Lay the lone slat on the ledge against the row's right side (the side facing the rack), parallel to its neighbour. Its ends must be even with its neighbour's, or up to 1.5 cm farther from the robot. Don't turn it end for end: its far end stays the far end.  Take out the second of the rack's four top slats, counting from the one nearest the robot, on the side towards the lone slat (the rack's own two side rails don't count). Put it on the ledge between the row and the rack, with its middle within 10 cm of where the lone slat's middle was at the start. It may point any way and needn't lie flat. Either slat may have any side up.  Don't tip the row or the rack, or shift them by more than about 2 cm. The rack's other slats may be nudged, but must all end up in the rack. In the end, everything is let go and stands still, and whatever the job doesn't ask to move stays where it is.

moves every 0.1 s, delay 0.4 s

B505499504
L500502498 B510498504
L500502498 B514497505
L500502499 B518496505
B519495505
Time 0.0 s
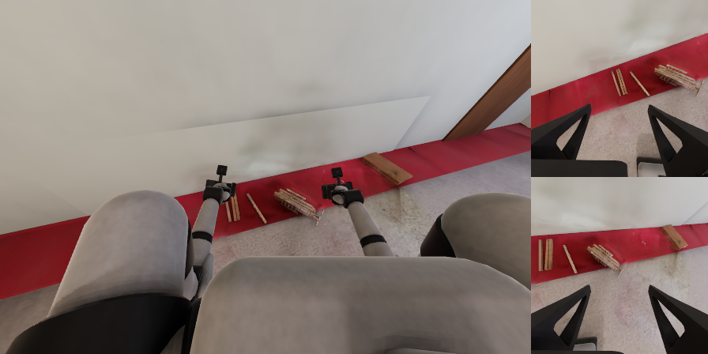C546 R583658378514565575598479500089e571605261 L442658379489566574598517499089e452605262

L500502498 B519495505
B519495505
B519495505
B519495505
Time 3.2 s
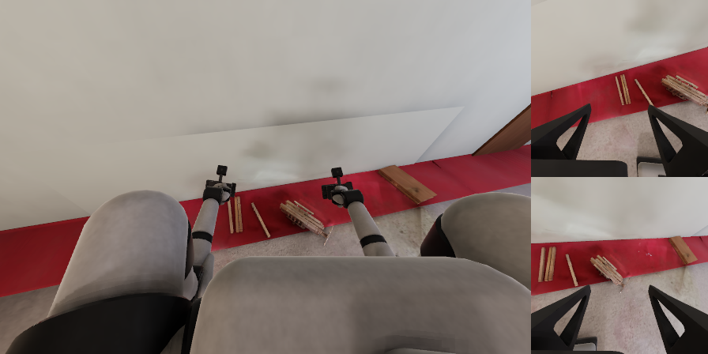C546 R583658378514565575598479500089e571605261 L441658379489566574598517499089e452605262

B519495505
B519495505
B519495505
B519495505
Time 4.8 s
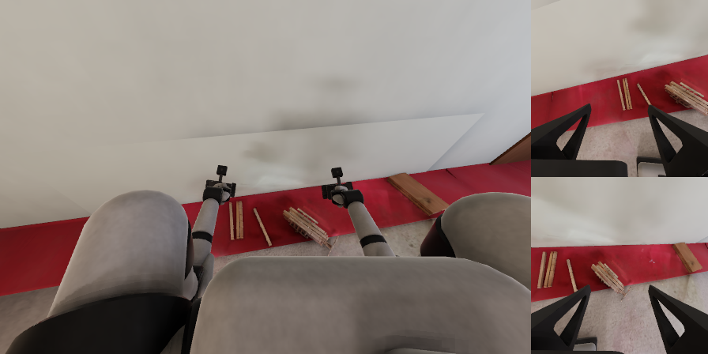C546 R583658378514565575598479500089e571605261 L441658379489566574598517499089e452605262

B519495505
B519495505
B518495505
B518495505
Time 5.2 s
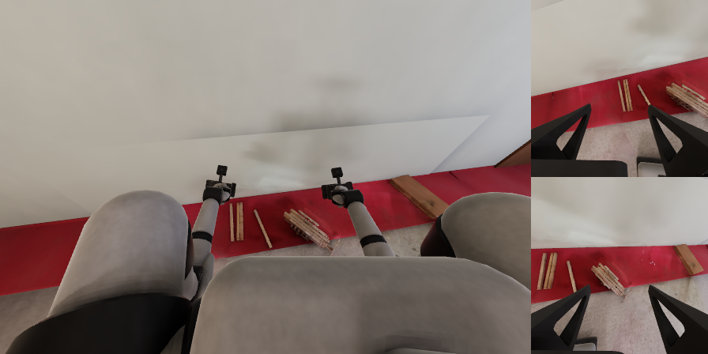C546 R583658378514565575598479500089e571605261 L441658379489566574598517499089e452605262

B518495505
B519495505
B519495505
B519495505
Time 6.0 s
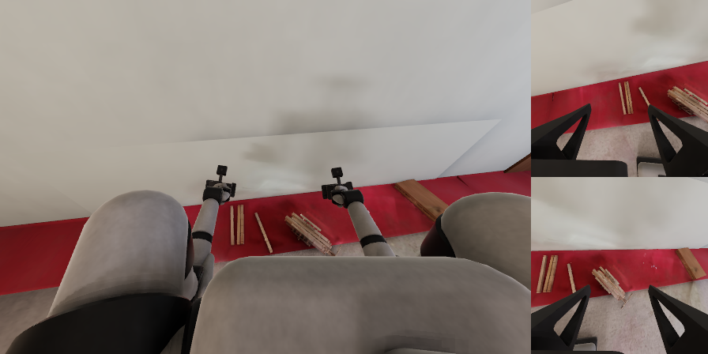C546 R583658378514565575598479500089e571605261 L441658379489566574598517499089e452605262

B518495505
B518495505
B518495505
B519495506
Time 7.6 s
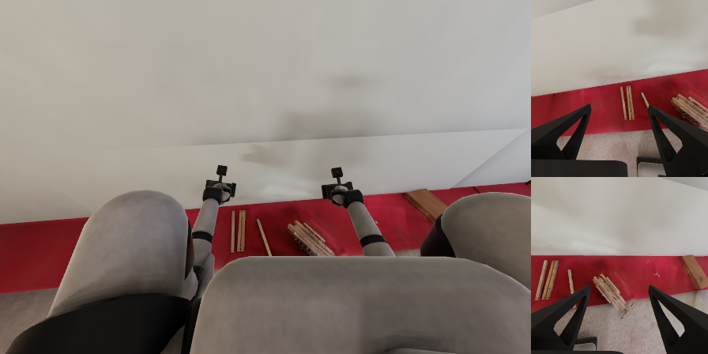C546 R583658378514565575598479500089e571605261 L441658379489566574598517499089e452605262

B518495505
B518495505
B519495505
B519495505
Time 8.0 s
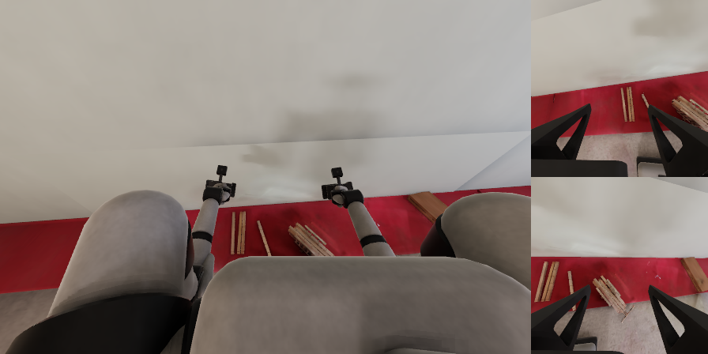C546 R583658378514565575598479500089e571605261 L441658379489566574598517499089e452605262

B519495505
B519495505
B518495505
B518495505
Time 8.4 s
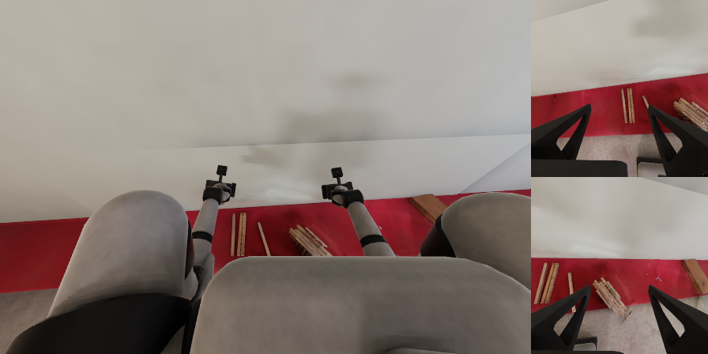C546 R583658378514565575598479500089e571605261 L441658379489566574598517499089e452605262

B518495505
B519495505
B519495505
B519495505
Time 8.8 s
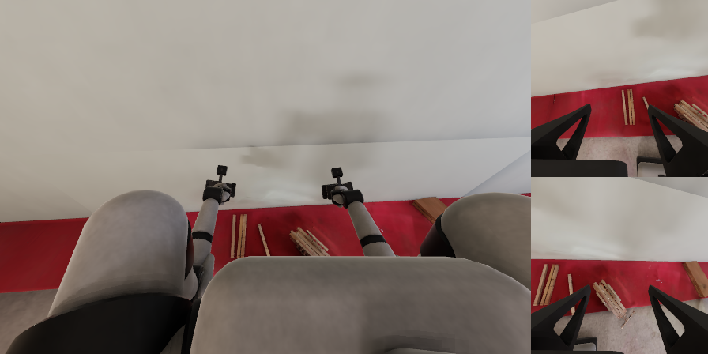C546 R583658378514565575598479500089e571605261 L441658379489566574598517499089e452605262

B519496505
B519496505
B519496505
B519496505
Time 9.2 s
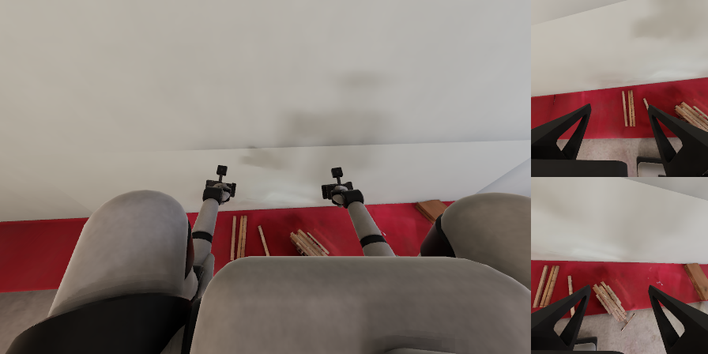C546 R583658378514565575598479500089e571605261 L441658379489566574598517499089e452605262

B519496505
B519497505
B519497505
B519497506
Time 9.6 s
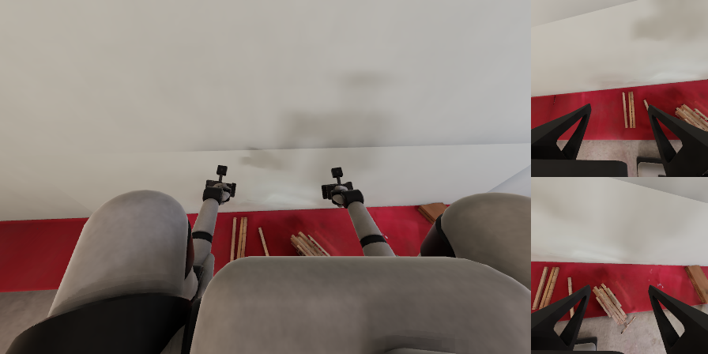C546 R583658378514565575598479500089e571605261 L441658379489566574598517499089e452605262

B519497506
B519497505
B519497505
B519497505
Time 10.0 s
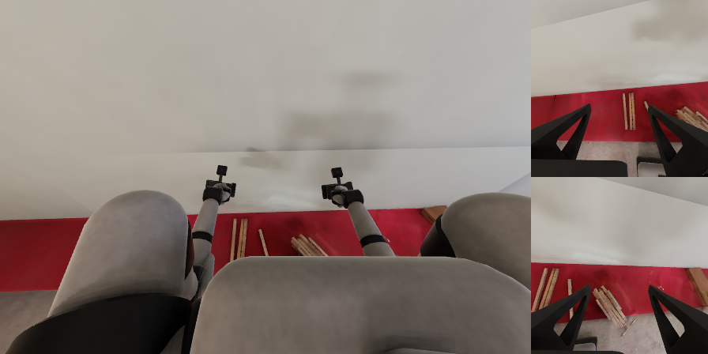C546 R583658378514565575598479500089e571605261 L441658379489566574598517499089e452605262

B519497505
B519497505
B519497505
B519497505
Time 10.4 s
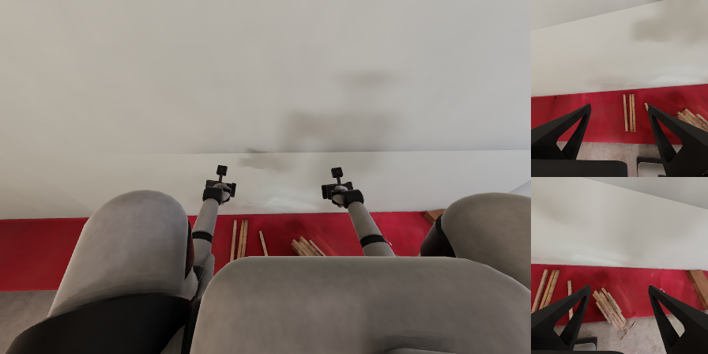C546 R583658378514565575598479500089e571605261 L441658379489566574598517499089e452605262

B514498504
B510499502
B505500501
hold
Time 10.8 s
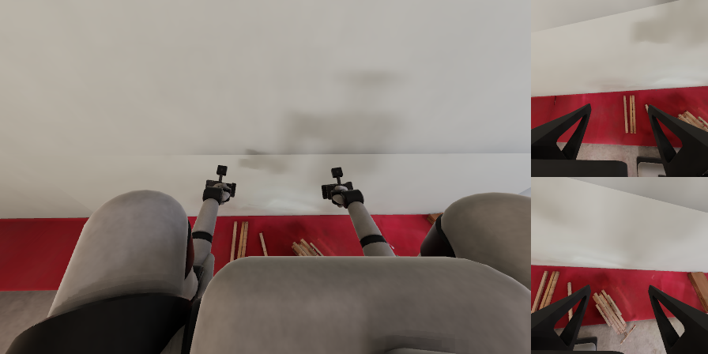C546 R583658378514565575598479500089e571605261 L441658379489566574598517499089e452605262

hold
hold
R499493493496496500493 L513500493499498499495
R497486486492493500493 L526502485498497498495
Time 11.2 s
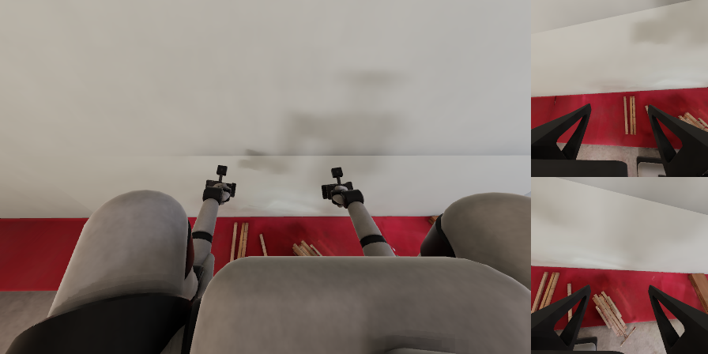C546 R583658378514565575598479500089e572605261 L441658379489566574598517499089e453605262

R499484486492492500500 L531505482497497497500
R498486485492492500493 L534508479496497496495
R497485482491491500493 L531505479497496496495e530511485
R497484485492492500500 L531503482498496496500e532510486
R498486484492492500493 L533506481497497496495
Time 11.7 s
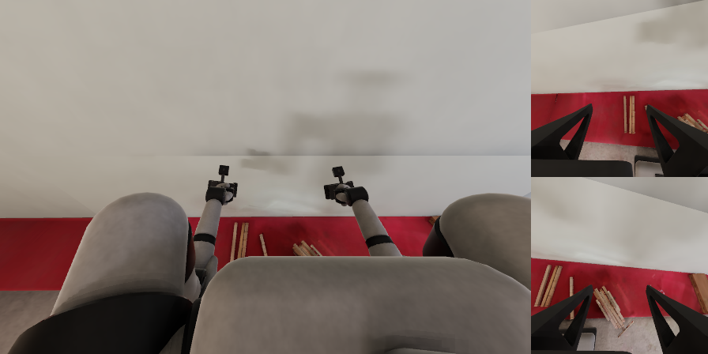C546 R583655375511570571598479506082e575605259 L446657376487567573599517502085e455607260

R497486482490491500493 L533506480496496497495
R497484485492492500500 L528503482497496498500e532504488
R498483487492492499493 L529503482497496497495e537503487
R498490492495495500493e513490501 L519503488498498497495e520502492
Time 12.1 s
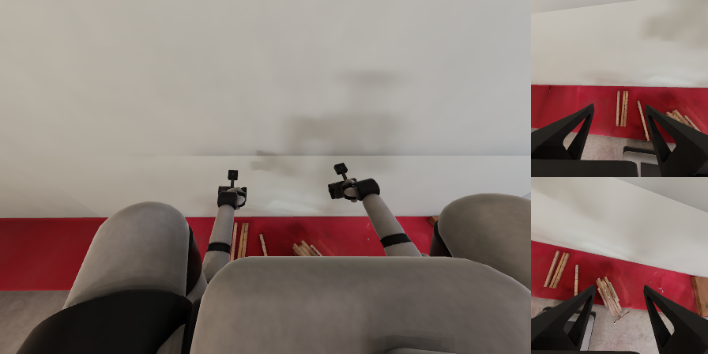C546 R582649369503578563596481519073e583601257 L458658369487570570599512506079e465611254

R500494498e505496501 L511503494e501500497
R498492493496496500500 L512502490498498499500
R497492493496496500500e510492501 L511501492e501500496
R501494497e507494500 L510500496e497500498
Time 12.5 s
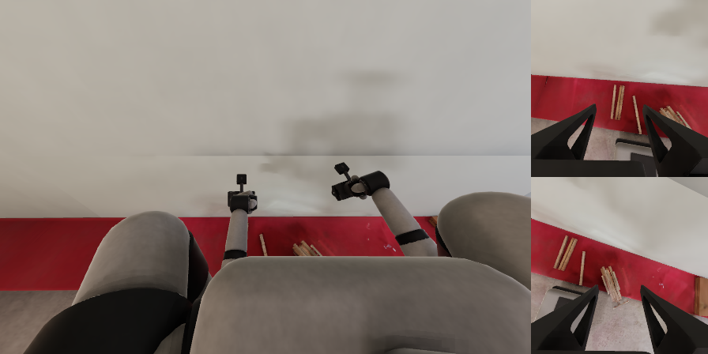C546 R581644362497585553594484530062e591597257 L469660363486573567599509510071e475612250

R499494496498497501500 L510502494499499499500
R498495495498497501493e507494500 L507502494499499500495e499500497
R500496498499499500493e504496501 L506501497500500499495e494500499
R498492493496496500500 L515502490499498498500
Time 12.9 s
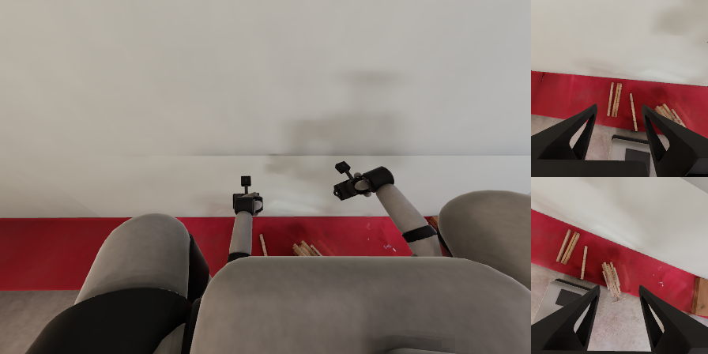C546 R581642360496587549593485535060e594594257 L473660361486574566599508512070e477612249

R499492493496496500500 L512503490
R501493498 L511502495
hold
hold
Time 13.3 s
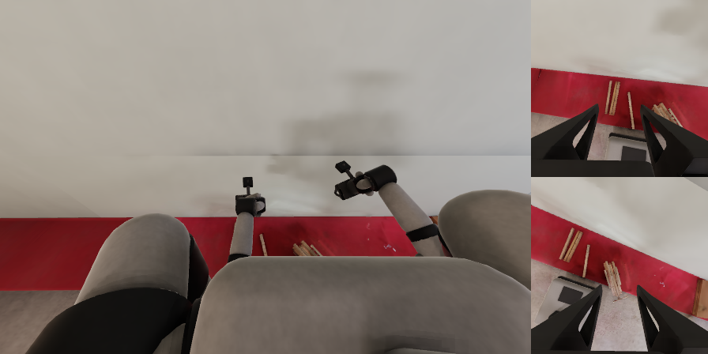C546 R580641358493588547592487538053e596592257 L475660358486575564599507514065e476612248

hold
hold
hold
hold
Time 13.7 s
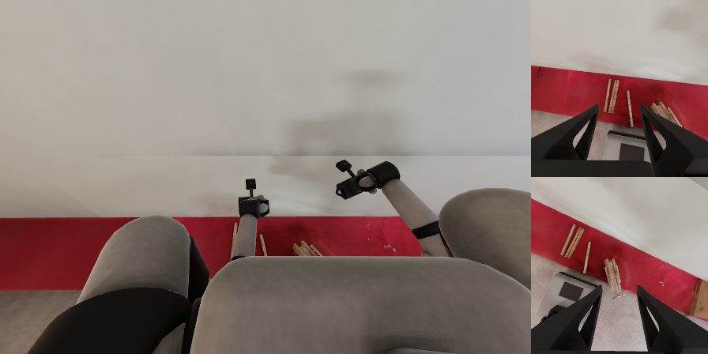C546 R581639358493589545591487540053e598590258 L479661357486576564599506514065e477613247

R486501508495496500485 L507502512493501498493
R474504515491492500485 L515503525487503495493
R480498516495494499492 L515496526492503495500
R486492519497496499500 L518490522495500495500
R484499516494495499500 L520501510491499496500e527486525
R478501514493494500500 L521504507490499496500e530485524
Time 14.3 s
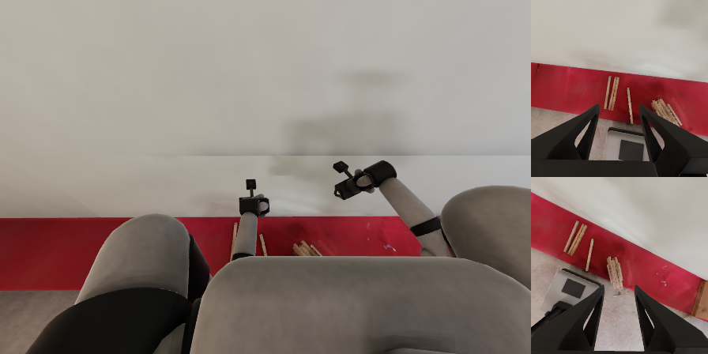C546 R576642357490592538589491545042e598588261 L480664358487581558599506513060e479612251

R484496515496495500500 L521497505495498497500
R489496513497496499500 L518496501497496498500
R491498510498497499500 L514500495496496499500
R490499508498498500500 L511503493496496499500e525492500
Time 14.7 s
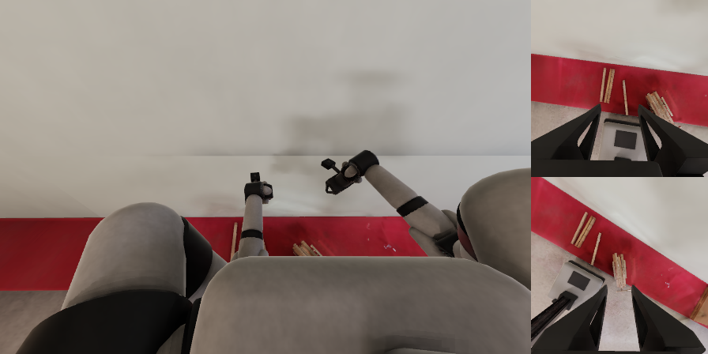C546 R568642362487595529585496553037e596582272 L485664364492587548599502513058e485607263

R493500507499498500500e496488512 L508503493497497500500e525492499
R494499506499498500500e497487511 L511503494498498498500
R495498506499498499500 L511502495498498499500
R498498507 L508501496498498500500
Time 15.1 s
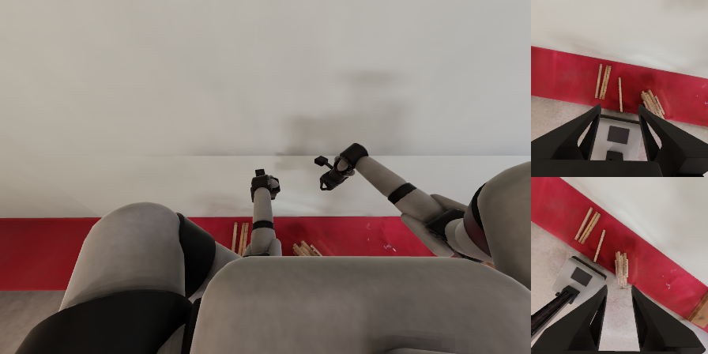C546 R564642366486596524582498557037e593577279 L492661366493589545598499517058e492603267

R494499507499498500500 L508501496498498500500e517491501
R494500504 L505501497e514493500
R499499503 L505502498
R500498502 L502502499
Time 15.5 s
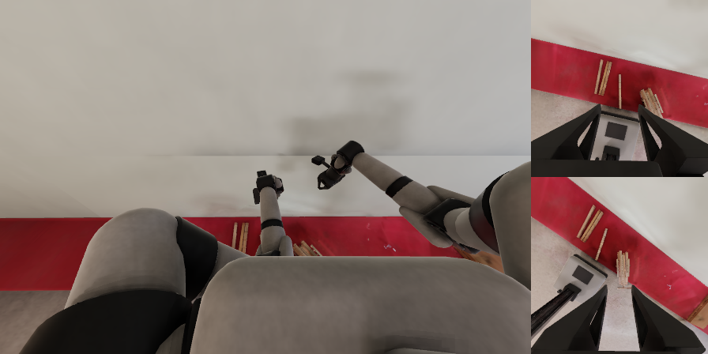C546 R562642367485597520581500559037e592574283 L494662364491591541598500521058e499601267

L501502499
L501502499
L501502499
L501502499
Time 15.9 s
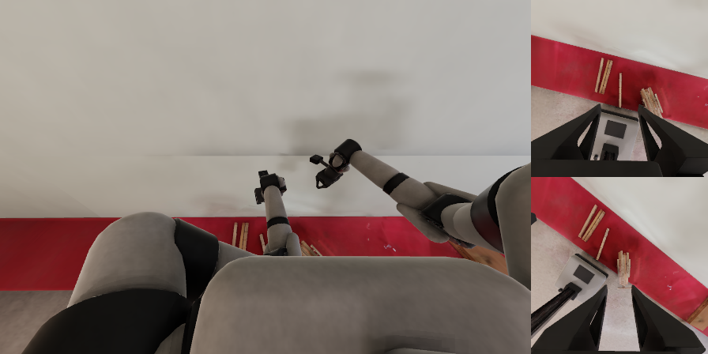C546 R560642368485597519580501561037e590572285 L496662363489591540597501524058e504599268

L501502499
hold
hold
hold
hold
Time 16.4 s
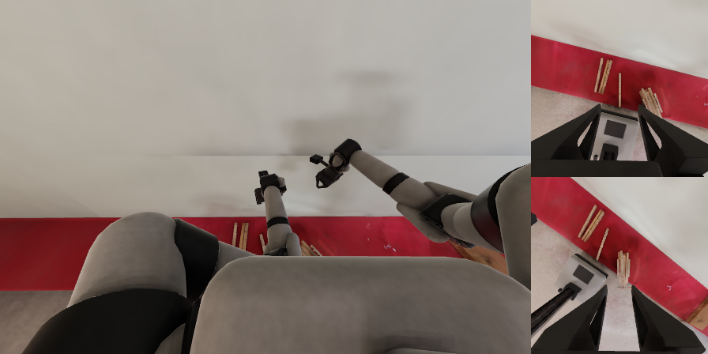C546 R560642368485597519580501561037e590572285 L496662363490591540597501523058e504599268

R500508500e500508500 L500507500e500507500
R500515500e500515500 L500514500e500514500
R501521500e500521499 L500520499e500520500
R499523498e500522499 L500520500e501521500
R499525498e501524499 L498520501e501524500
R500524499e501524499 L498522500e500524500
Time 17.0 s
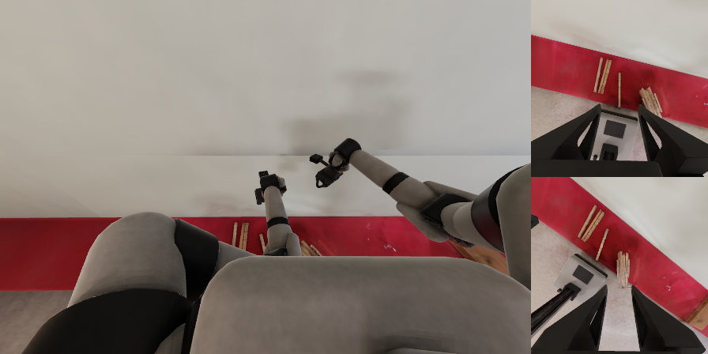C546 R560641369485597520579500561037e590572285 L497662363490591540597500523058e504599268

R501524499e501523499 L499521500e500523500
R501524499e501523499 L499521500e500522500
R501523499e501523499 L500520500e500522500
R501523498e501523499 L500521500e500522500
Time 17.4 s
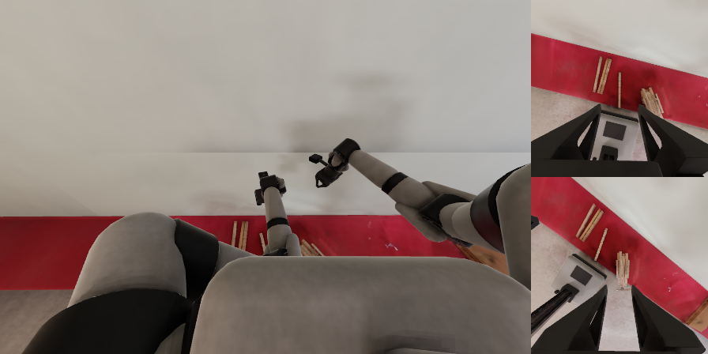C546 R560642369485597520579499561037e590572285 L496663363490591540597500523058e504599268

R500524498e501523499 L500521500e500523501
R501524499e501523499 L500521500e500523501
R501524499e501523499 L500521501e500523501
R501523499e501523499 L500521501e500523501
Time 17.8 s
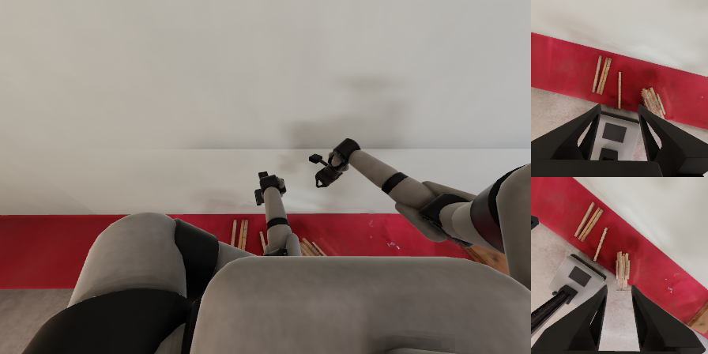C546 R560642369485597520579499561037e590572285 L496663363490591540597500523058e504599268

R501523499e501523499 L499520501e500522501
R501523499e501523499 L499520501e500522500
R501524499e501522499 L500520500e500522500
R501524498e501523499 L500521500e500523500
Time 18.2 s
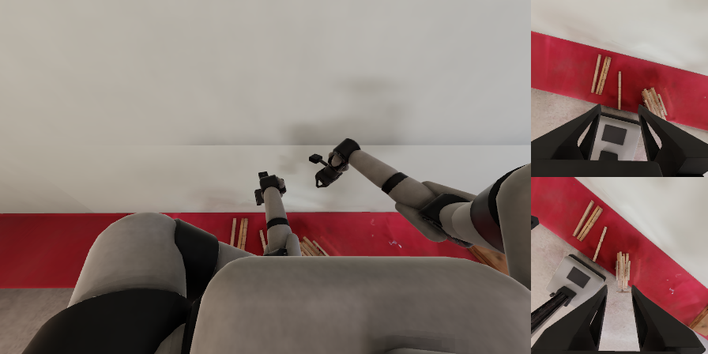C546 R560642369485597520579500561037e590572285 L496663363490591540597500523058e504599268

R501523499e501523499 L499521500e500523501
R501524499e501523499 L500521501e500523501
R501524499e501523499 L500520501e500522501
R501523499e501523499 L500520501e500522501
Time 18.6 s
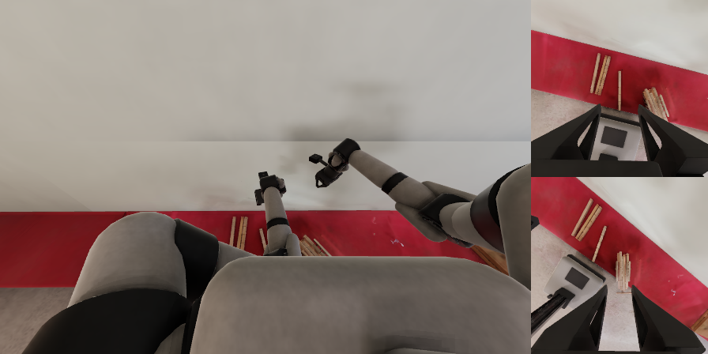C546 R560642369485597520579500561037e590572285 L496663363490591540597500523058e504599268

R501523499e501523499 L499520501e500522500
R501524499e501523499 L499520501e500522500
R501524499e501523499 L499521500e500523500
R501523499e501523499 L499521500e500523500
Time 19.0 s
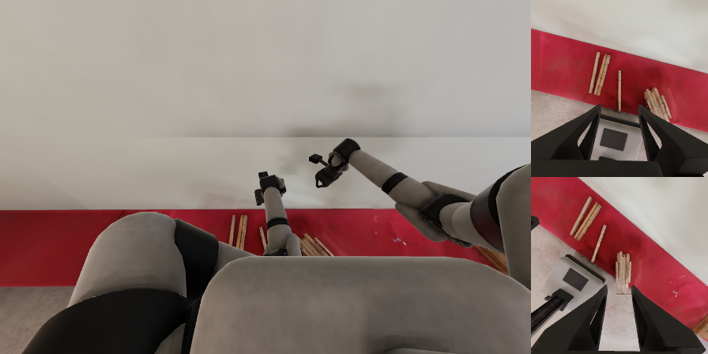C546 R560642369485597520579500561037e590572285 L496663363490591540597500523058e504599268

R501524499e501523499 L500521500e500522500
R501524499e501523499 L500521500e500522501
R501523499e501523499 L500520500e500522501
R501524498e501523499 L499521501e500523500
